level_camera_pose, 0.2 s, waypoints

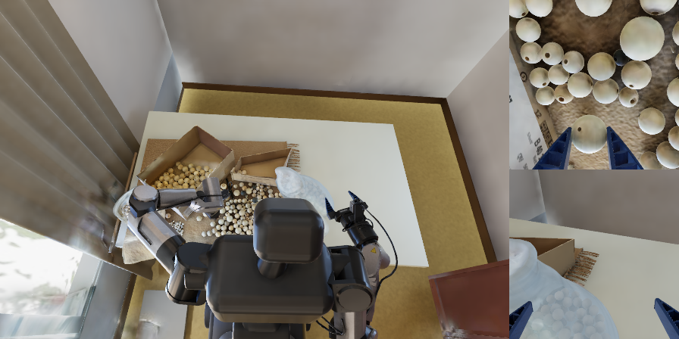R 356 1079 429, -27 28 92, 96 -2 29, 101. L -221 1257 418, -23 97 9, 69 23 -69, 27. Camera 1315, 1 89 46, 100 -1 0
R589770357473528592596498529101 L445814354477597509569523431027

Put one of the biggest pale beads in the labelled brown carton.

L447808356485598509579517441022
